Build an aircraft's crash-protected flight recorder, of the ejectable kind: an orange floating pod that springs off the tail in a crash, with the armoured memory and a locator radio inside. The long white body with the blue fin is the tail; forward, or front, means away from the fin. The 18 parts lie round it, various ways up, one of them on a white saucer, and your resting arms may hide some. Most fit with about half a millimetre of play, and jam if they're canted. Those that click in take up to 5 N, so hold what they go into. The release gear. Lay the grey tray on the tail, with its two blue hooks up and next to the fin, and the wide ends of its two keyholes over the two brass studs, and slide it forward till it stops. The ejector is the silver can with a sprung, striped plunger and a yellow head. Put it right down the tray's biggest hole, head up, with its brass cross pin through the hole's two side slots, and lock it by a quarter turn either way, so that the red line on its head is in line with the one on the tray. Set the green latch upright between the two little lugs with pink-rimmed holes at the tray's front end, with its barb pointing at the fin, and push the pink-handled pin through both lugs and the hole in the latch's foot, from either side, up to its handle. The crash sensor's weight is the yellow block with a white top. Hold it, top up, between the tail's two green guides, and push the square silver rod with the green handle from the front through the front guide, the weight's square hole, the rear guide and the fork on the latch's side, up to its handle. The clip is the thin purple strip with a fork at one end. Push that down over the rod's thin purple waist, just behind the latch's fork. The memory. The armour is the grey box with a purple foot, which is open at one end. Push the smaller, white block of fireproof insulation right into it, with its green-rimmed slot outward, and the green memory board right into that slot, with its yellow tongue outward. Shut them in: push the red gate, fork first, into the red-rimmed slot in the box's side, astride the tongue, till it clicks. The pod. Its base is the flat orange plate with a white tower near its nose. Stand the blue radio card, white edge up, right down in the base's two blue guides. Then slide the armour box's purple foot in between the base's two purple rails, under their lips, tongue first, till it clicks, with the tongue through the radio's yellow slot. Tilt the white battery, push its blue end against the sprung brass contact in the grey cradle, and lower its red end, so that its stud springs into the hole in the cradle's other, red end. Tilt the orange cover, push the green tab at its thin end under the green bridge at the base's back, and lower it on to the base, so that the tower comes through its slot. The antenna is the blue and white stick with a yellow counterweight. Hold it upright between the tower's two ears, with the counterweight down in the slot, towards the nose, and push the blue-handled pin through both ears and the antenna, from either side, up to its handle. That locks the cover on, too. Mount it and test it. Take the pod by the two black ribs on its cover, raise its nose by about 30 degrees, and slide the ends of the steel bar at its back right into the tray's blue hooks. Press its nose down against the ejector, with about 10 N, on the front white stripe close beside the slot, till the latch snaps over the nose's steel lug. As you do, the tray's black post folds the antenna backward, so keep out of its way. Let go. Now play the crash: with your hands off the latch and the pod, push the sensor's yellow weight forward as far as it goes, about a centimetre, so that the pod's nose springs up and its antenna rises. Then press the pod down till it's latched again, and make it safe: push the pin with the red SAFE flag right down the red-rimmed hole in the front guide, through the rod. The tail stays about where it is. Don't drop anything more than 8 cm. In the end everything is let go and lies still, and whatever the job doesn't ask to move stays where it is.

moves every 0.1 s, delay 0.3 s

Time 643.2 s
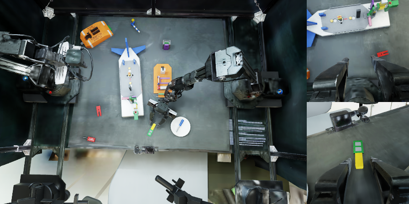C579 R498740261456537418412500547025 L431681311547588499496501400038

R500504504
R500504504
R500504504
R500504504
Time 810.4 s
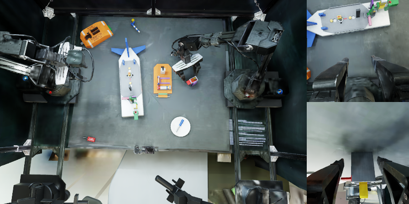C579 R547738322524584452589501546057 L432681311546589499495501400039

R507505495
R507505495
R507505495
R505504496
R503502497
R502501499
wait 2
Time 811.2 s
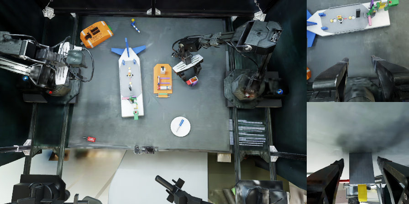C579 R549739321526583451589500546057 L432681311546589499495501400039

R500500500500500500460
R500500500500500500460
R500500500500500500460
R500500500500500500461
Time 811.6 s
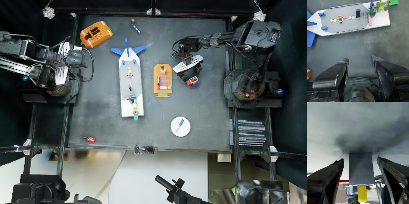C579 R549740321526583451589500546051 L432681311546589499495501400039

R500500500500500500461
R500500500500500500461
hold
hold
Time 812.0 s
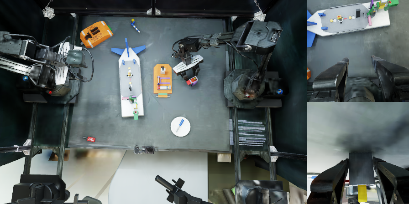C579 R549740321526583451589500546040 L432681311546589499495501400039

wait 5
R500497500
R500494500
R500479500
R499466501
R497458506504504497490
R495458510506507494490
R494471517511513488490
R493482523514518482490
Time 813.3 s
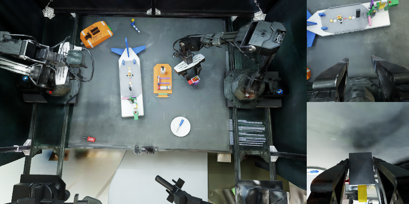C579 R550734320528582450589498546040 L432681311546589499495501400039

R493491527518520479490
R494496528519521478490
R494498528521521478490
R494498528521521479490
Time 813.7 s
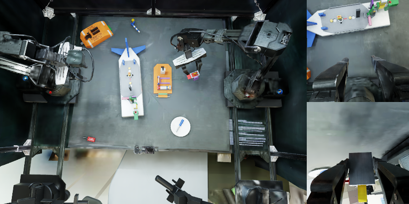C579 R550726324534582454593480532040 L432681311546589499495501400039

R494498528523521480490
R495498528524521480490
R495498527525520481490
R495497527526520482490
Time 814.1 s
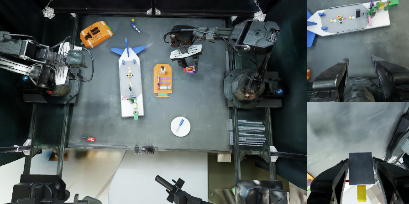C579 R549726334548580464584446494040 L432681311546589499495501400039

R495497527527520483490
R495497527528519484490
R495497527529519485490
R495496527530519485490
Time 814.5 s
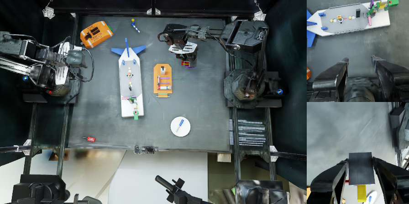C579 R548726342560576473562435456040 L432681311546589499495501400039

R495496527531519486490
R496496527531518487490
R495495526532518488490
R495495526533517489490
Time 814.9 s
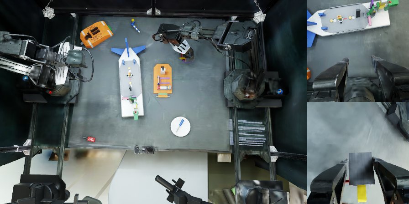C579 R547727351569570483534447423040 L432681311546589499495501400039

R495497524531515491490
R496499522529514492490
R496504516521509495490
R497509511513505497490
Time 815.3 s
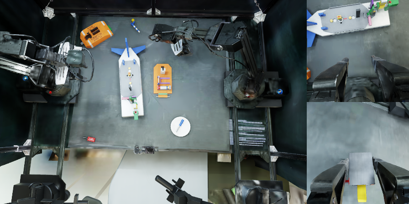C579 R547728359577563492508477403040 L432681311546589499495501400039

R496507507507503499490
R496503506505501500490
R496498504504501501490
R497495504503501502490
